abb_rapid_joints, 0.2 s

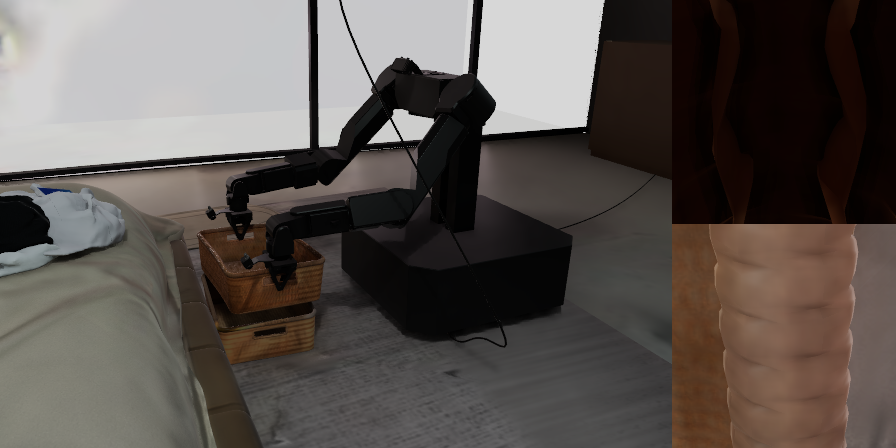R joints -44 5 11 -42 -15 -1 85, 682 -201 239, 1 6 -100, 3 -100 -6, 9. L joints 44 -8 -30 45 32 16 -82, 670 178 228, 1 -6 -100, 3 -100 6, 10. Torso joints 327. Base. Camera 1098 1583 941, -37 -86 -34, -92 39 0
T_ROB_R: MoveAbsJ [-44.4,4.9,10.8,-42.1,-14.9,-1.3,84.9], vmax, fine, tool0;
T_ROB_R: g_MoveTo 8.6;
T_ROB_L: MoveAbsJ [44.0,-8.4,-30.0,45.5,31.6,15.8,-81.9], vmax, fine, tool0;
T_ROB_L: g_MoveTo 9.5;
Set_torso [327.4];
Set_base [0.0,0.0,0.0];

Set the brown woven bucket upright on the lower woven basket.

T_ROB_R: MoveAbsJ [-44.0,5.0,10.6,-40.8,-14.9,-1.5,83.2], vmax, fine, tool0;
T_ROB_R: g_MoveTo 0.0;
T_ROB_L: MoveAbsJ [44.3,-7.8,-30.1,43.5,31.9,14.4,-79.6], vmax, fine, tool0;
T_ROB_L: g_MoveTo 0.0;
